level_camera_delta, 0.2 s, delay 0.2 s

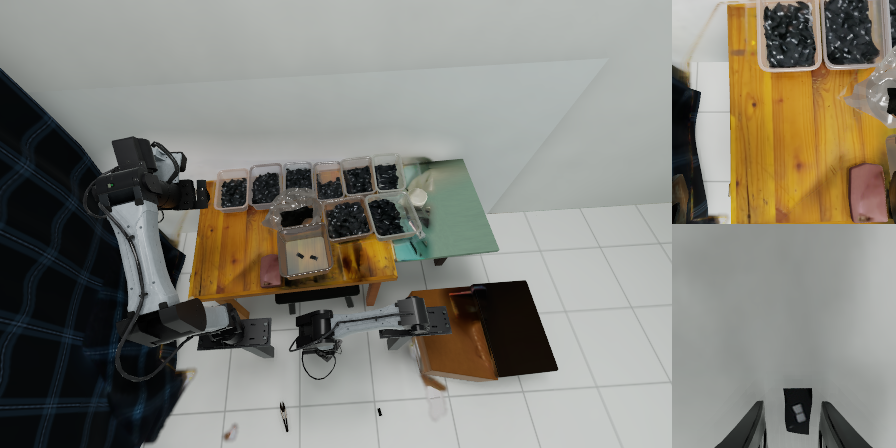R -65 1412 176, -5 100 4, 62 0 79, 27. L -390 629 431, -6 86 51, 100 3 8, 98. Camera 1428, -2 87 49, 100 2 0

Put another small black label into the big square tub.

R501505501500500499501 L500500500
